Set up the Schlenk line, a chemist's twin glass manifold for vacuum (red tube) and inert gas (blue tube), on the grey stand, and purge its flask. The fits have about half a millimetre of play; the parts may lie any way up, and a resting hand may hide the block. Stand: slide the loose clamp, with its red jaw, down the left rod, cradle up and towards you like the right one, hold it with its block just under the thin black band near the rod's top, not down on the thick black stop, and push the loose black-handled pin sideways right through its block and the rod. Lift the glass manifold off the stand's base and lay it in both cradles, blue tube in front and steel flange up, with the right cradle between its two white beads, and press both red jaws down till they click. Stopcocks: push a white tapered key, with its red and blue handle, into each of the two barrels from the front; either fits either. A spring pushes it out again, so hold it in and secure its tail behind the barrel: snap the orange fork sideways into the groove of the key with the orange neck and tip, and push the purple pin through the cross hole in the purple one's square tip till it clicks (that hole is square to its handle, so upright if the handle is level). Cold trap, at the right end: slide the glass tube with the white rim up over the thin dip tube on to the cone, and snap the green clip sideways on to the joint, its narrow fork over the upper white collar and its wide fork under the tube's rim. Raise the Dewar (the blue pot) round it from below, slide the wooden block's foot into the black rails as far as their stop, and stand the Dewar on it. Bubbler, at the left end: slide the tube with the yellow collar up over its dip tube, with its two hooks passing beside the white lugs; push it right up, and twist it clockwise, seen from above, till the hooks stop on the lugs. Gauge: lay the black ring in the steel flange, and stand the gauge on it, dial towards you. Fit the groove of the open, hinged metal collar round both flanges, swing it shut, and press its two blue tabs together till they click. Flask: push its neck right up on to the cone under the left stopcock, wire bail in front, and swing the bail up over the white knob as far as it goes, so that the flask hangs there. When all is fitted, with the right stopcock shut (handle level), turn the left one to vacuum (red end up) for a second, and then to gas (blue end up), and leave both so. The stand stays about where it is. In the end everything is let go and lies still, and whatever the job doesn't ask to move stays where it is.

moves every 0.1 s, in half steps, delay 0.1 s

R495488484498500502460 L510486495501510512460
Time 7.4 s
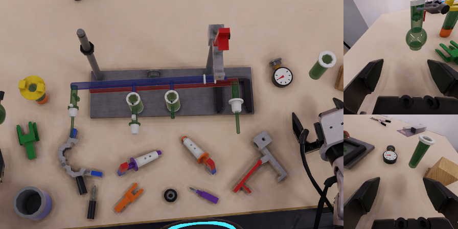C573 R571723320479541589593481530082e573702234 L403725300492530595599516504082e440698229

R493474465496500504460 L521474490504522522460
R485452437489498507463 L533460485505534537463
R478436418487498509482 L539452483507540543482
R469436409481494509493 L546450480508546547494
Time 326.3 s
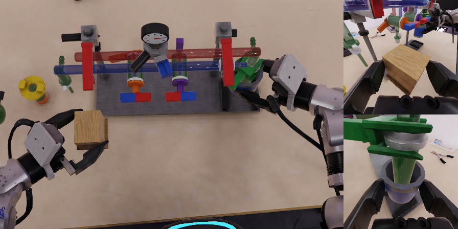C573 R533706329417535544546500589058e572687264 L470695303574525563565499424071e432685230

L628546506
L622548504
L616548501
L618548501498504504490
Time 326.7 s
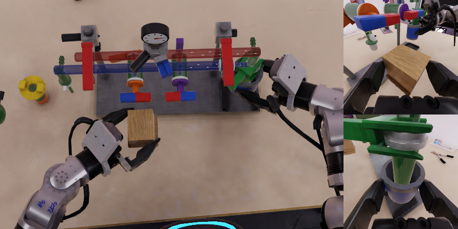C573 R533706329417535544546500589058e572687264 L494702305574524562565498424071e439694238

L624546502
L626548502
L626550504
L622548504
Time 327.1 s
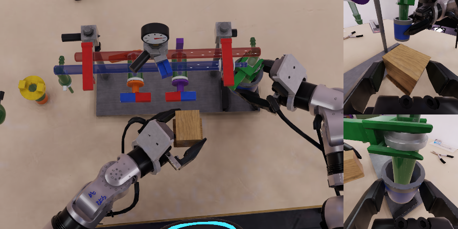C573 R533706329417535544546500589058e572687264 L515709307575525561564497423071e451702247

L616544503
L596534502
L582524499504504502490
L560514497506504500490
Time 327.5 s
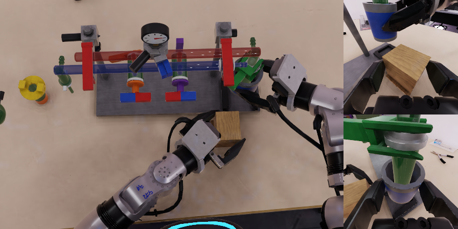C573 R533706329417535544546500589058e572687264 L531717309574528561564498423071e463705252

L550508496506504500490
L535498495506504498490
L525492492504504498490
L519488491504504498490
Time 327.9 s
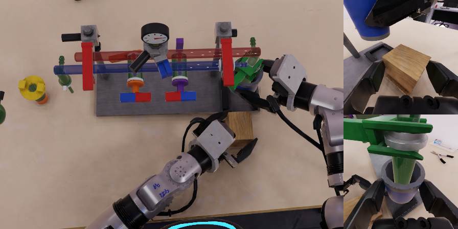C573 R533706329417535544546500589058e572687264 L535719309573528562565498424071e468706253

L519486489504506498490
L521486488504506498490
L521484490504506496490
L515488491504504498490
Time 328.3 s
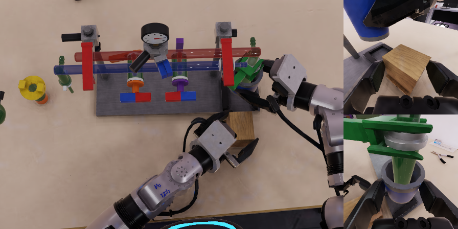C573 R533706329417535544546500589058e572687264 L536719309574528562564499424071e468706253

L508492495
L506494496
L502498498
hold
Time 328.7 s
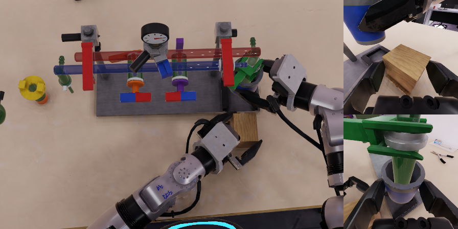C573 R533706329417535544546500589058e572687264 L538718308575526561563499423071e468706253

hold
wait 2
L499502514
L498504526502500500490
L498506530
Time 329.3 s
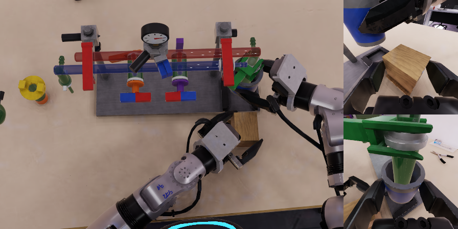C573 R533706329417535544546500589058e572687264 L538718309575526561563500422071e469706253

L496508526
L498506522
L496506522
L496506520502498500490
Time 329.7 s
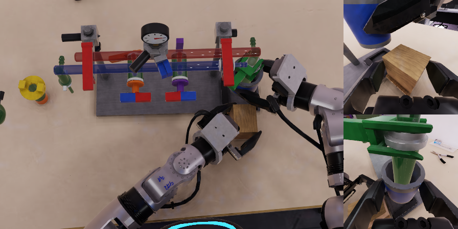C573 R533706329417535544546500589058e572687264 L538719313575526561563500422071e470704255

L497510514
L499512508
L500508506
L500504502
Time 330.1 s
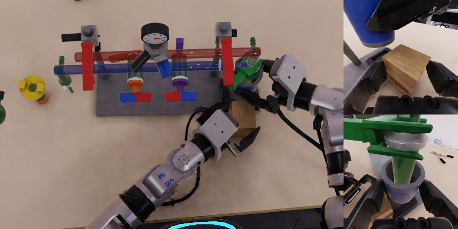C573 R533706329417535544546500589058e572687264 L537720316574524562564501423071e471704256

hold
hold
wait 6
L498502506
L497502512
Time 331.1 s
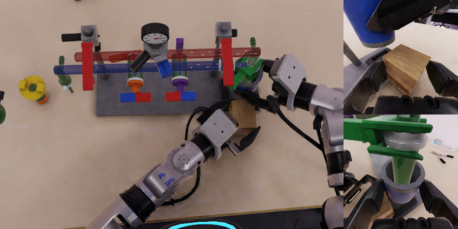C573 R533706329417535544546500589058e572687264 L537720316575525562564501423071e471704256

L497502516
L494502520
L495502514
L495504508
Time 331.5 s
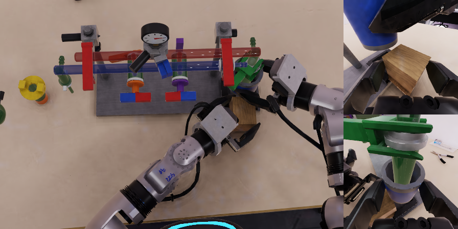C573 R533706329417535544546500589058e572687264 L538720318575525561563502422071e472703258

L496502504
L496502504
L496502502
L496502502
L496502502
L496502502
L496502502
L496502502
L498502502
L497502514
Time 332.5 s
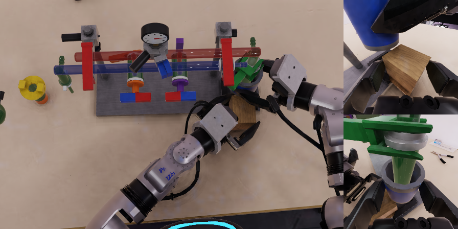C573 R533706329417535544546500589058e572687264 L538720318575525561563501422071e473702258

L498502528
L497502538
L495502540
L496502526
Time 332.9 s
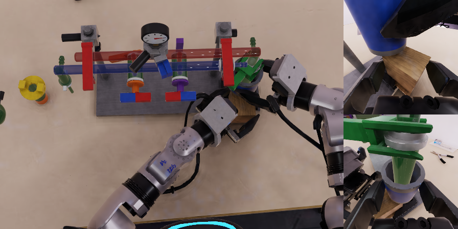C573 R533706329417535544546500589058e572687264 L537720323575525562563502423071e474701260

L496504522
L498502522
L496504524
L497504516
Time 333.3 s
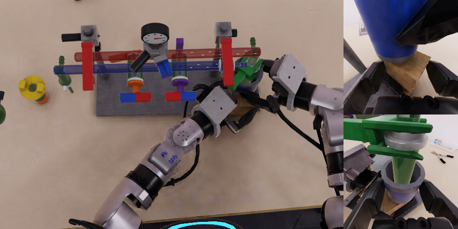C573 R533706329417535544546500589058e572687264 L537720327575525562564501423071e477698263

L499502512
L499502514
L499502516
L499502514
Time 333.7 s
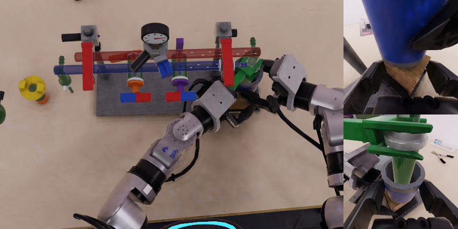C573 R533706329417535544546500589058e572687264 L537720330575524562564501423071e479696265

L499502514
L499502508
L498502506
L500502502
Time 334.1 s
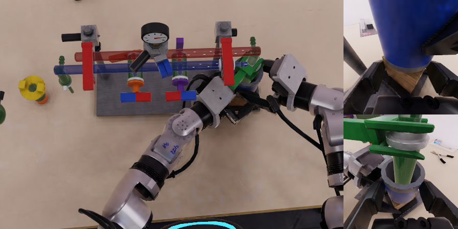C573 R533706329417535544546500589058e572687264 L537720331575524561563501422071e481695266

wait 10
R500506502
R500512504
R502514504
R502516500
